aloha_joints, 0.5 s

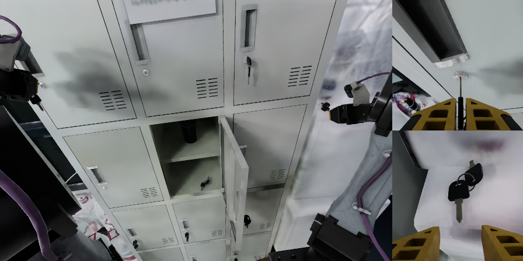R joints -51 106 73 -11 -47 -33, 387 -513 367, 87 8 -48, 7 -100 -4, 32. L joints 43 76 92 -40 32 35, 331 419 620, 93 14 -35, 1 -94 -35, 4. Camera -140 22 727, 83 -2 -56, -9 -99 -10
[0.749, 1.325, 1.599, -0.697, 0.558, 0.617, 0.04, -0.887, 1.849, 1.271, -0.196, -0.814, -0.577, 0.34]

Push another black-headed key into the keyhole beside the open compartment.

[0.751, 1.340, 1.586, -0.680, 0.564, 0.618, 0.00, -0.842, 1.889, 1.291, -0.113, -0.772, -0.539, 0.34]
